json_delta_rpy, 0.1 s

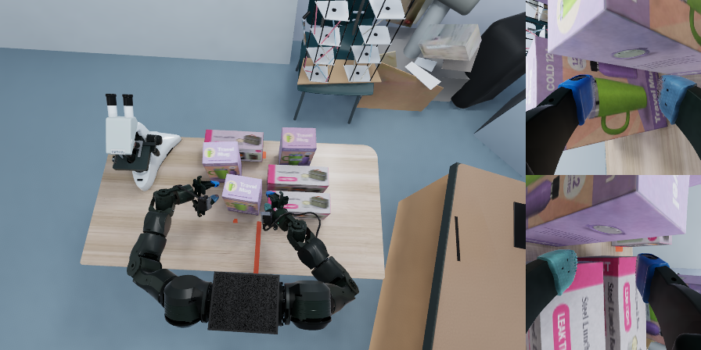R 322 -52 186, 73 49 -48, 59 -8 80, 51. L 352 139 188, 51 -70 -51, -64 9 -77, 51. Camera 53 -35 1230, 33 0 -94, 2 -100 0

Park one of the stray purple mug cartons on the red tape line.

{"right": {"position": {"x": 3.7, "y": 6.0, "z": -2.2}, "rotation": {"roll": -0.5, "pitch": 0.1, "yaw": -0.2}, "grip": 0.54}, "left": {"position": {"x": 1.1, "y": -7.0, "z": -2.0}}}
